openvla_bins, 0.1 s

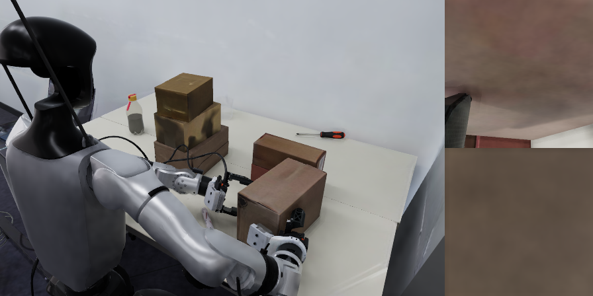R 165 172 720, 32 -32 89, 12 -92 -37, 65. L 71 128 794, 96 29 -4, -28 95 15, 67. Camera 595, 1 -86 -51

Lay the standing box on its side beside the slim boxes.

128 130 129 128 127 129 205 128 129 129 128 128 128 205
